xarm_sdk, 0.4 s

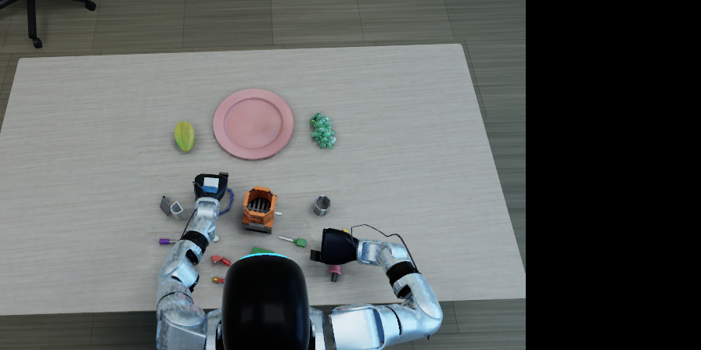R 195 -168 37, -13 -2 -99, -8 100 -1, 21, tips -51 68 119, -49 95 126, -62 41 42. L 364 127 13, 0 2 -100, 94 -34 -1, 84, tips 12 36 133, 15 133 131, 45 43 58. Camera -10 0 1082, 38 0 -92, -4 -100 -1
right.set_servo_cartesian([194.6, -168.4, 37.1, -179.6, -7.8, -175.3])
right.set_gripper_position(184)
right.move_thumb(-51.4, 68.4, 118.6)
right.move_index(-48.9, 95.4, 125.9)
right.move_middle(-62.2, 40.8, 41.8)
left.set_servo_cartesian([364.3, 126.6, 12.9, -179.5, -1.0, 70.1])
left.set_gripper_position(757)
left.move_thumb(12.2, 36.0, 133.3)
left.move_index(14.6, 132.7, 130.8)
left.move_middle(45.4, 42.9, 58.2)

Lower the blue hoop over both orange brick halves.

right.set_servo_cartesian([194.8, -168.3, 37.2, -179.6, -7.8, -175.3])
right.set_gripper_position(245)
right.move_thumb(-51.3, 69.2, 118.4)
right.move_index(-48.8, 95.1, 125.8)
left.set_servo_cartesian([360.9, 126.1, 39.8, -178.7, -0.5, 70.0])
left.set_gripper_position(368)
left.move_index(14.7, 132.9, 130.8)
